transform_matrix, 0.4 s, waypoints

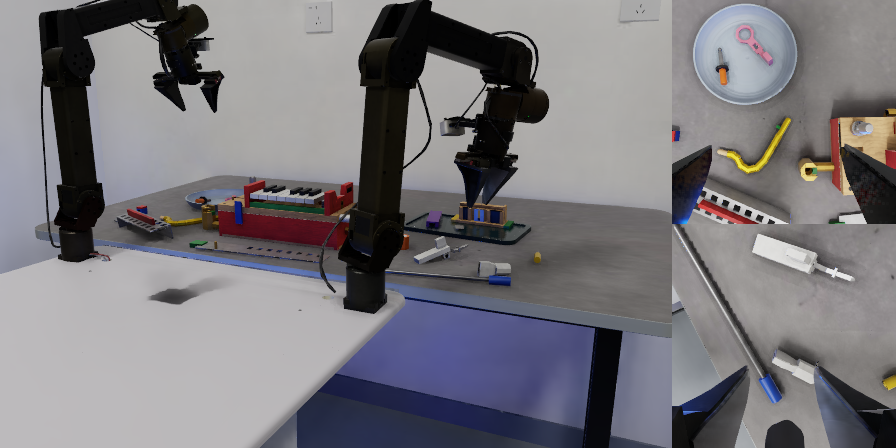R 240 -426 135, -5 17 -98, 90 -41 -12, 42. L 339 249 278, 42 0 -91, 0 -100 0, 85. Camera -817 -631 371, 88 40 -26, 41 -91 -1
right matrix: 0.423 0.905 -0.053 0.240 0.896 -0.409 0.172 -0.426 0.134 -0.120 -0.984 0.135; gripper: 0.042
left matrix: 0.907 -0.001 0.422 0.339 0.001 -1.000 -0.004 0.249 0.422 0.004 -0.907 0.278; gripper: 0.085

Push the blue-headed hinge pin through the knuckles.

right matrix: -0.016 0.999 -0.041 0.194 0.902 0.032 0.431 -0.491 0.432 -0.030 -0.901 0.080; gripper: 0.041
left matrix: 0.906 0.000 0.423 0.339 0.001 -1.000 -0.003 0.249 0.423 0.004 -0.906 0.278
